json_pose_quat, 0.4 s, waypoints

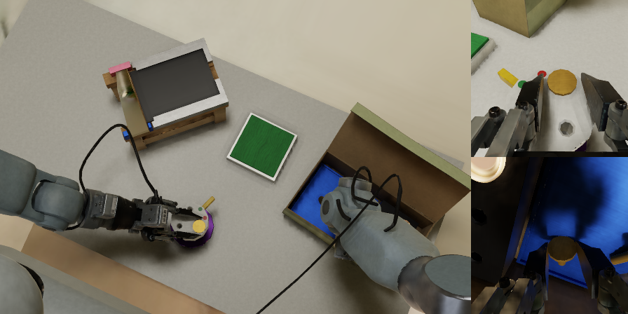R 443 -332 41, 24 -11 -96, -21 96 -16, 27. L 257 -38 120, 29 -80 -52, -94 -34 1, 35. Camera 140 -180 1380, 22 10 -97, 41 -91 0
{"right": {"position": [0.443, -0.332, 0.041], "rotation": [0.116, -0.115, 0.984, -0.070], "gripper": 0.027}, "left": {"position": [0.257, -0.038, 0.120], "rotation": [0.284, 0.714, -0.499, 0.400], "gripper": 0.035}}

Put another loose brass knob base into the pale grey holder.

{"right": {"position": [0.442, -0.331, 0.049], "gripper": 0.000}, "left": {"position": [0.257, -0.037, 0.127], "gripper": 0.037}}
